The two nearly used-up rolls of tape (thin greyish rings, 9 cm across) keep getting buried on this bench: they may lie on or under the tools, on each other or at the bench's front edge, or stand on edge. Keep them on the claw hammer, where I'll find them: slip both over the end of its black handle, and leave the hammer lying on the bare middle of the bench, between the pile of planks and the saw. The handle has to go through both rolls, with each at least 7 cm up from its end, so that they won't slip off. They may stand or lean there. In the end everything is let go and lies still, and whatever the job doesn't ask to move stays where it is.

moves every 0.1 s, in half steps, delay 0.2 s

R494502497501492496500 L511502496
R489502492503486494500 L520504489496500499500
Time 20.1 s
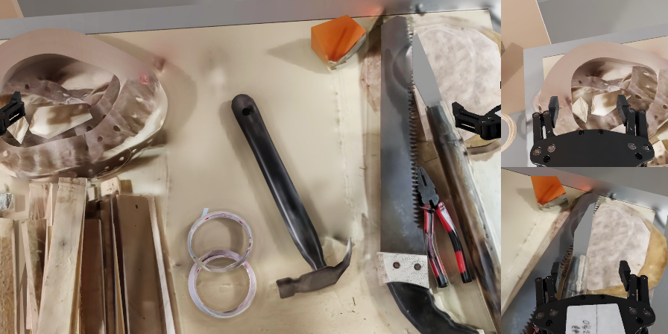C570 R576710356464560571590501545070e590667231 L411705355506558581600502492070e433661226

R478506484506472487500 L544508479492502499500
R470512475507462483500 L562508472490502498500
R464514472508456479500 L577512467490504496500
R465516470508452477500 L579514465489504496500
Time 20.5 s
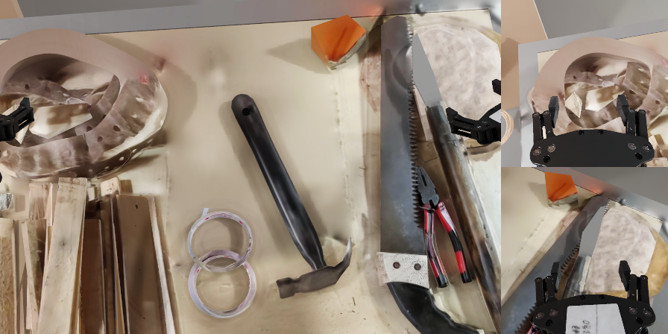C570 R573710354458560568582494557070e595666231 L416706352506561579600501492070e435662223

R463514469508452477500 L579516465488502498495
R465514470508452477500 L581514467490502498495
R462512471508452479500 L581514465489504496486
R464510475510452479500 L579516465489504496489
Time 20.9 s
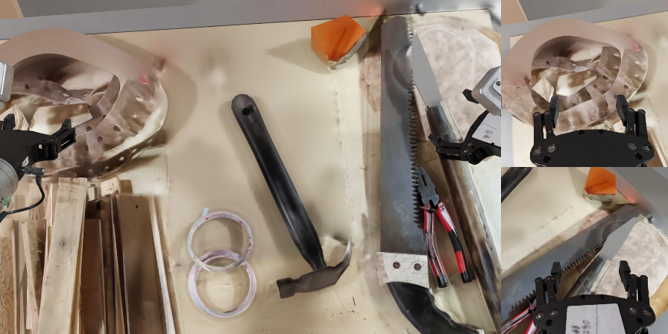C570 R566712348446563556557478579070e604663233 L430708345508567574600499491068e440664219

R464510475510452477500 L579516465489504496483
R462510473510452477500 L581518463489504496488
R462508473510452479500 L579518465489502496483
R464508475510452479500 L579518465489502496488
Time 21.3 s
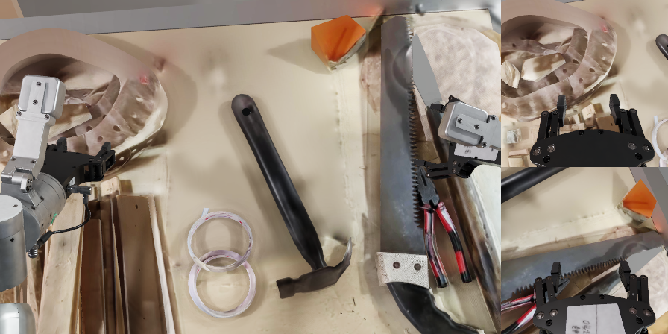C570 R558714343440569541523466591070e611659238 L445712338511573568599496489050e446666215

R464508475510452477495 L579518465489504496492
R464508475510452477495 L577518465489504496500
R462508475510452479494 L577520465489502496500
R463508477510452479500 L579522465489502496500
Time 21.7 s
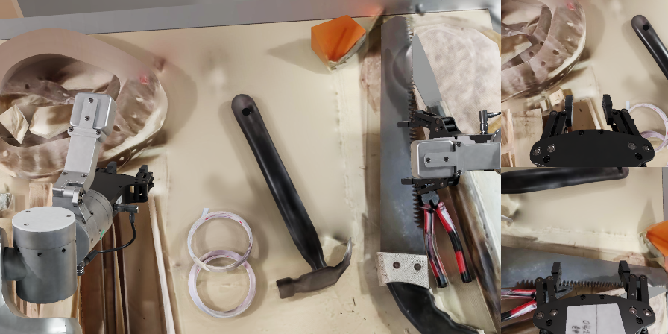C570 R551716337439576525485459590068e614657246 L459715331513578561599493488036e453668212

R463508477510452479500 L571520468490504496500
R463506477510452479500e505480554 L562516472492504499500
R461506477510452477500e505478556 L538510482
R465508478512452478500 L526504490e496500497
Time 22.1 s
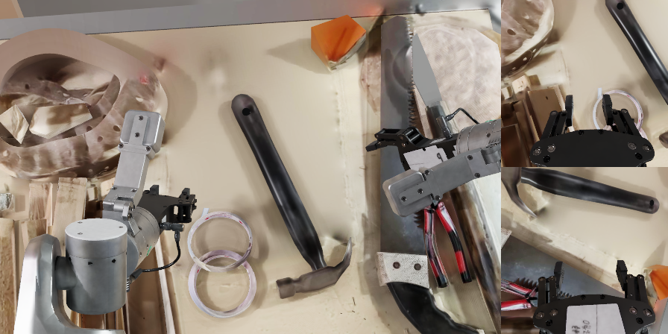C570 R543718332445583510450458576064e614655254 L473720325515582555599490488035e460669210

R462506475512452480494 L509502495e486500500
R460506475510452479494
R457504476510452479500e482484558
R459504477512452480500e481478562
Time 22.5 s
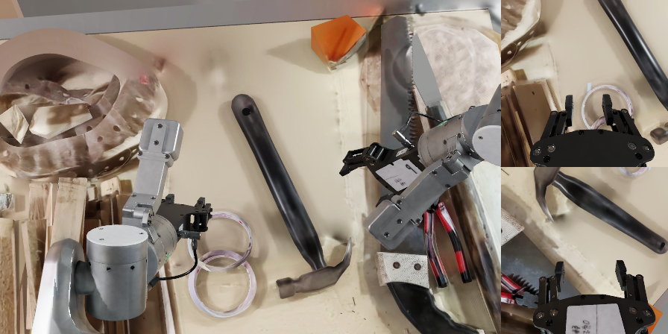C570 R537720327458591500422464551061e612653264 L477721323515583554599490487035e461668209

R465506480512450478500
R463506477510450479500
R457506476510452479500 Le483500505
R459506477510452479500e462478556 Le481498505
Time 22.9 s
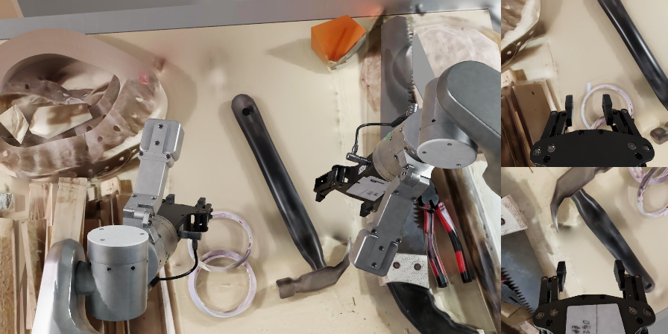C570 R530722322473596494405474518059e607650274 L477721323515583554599490487035e460668209

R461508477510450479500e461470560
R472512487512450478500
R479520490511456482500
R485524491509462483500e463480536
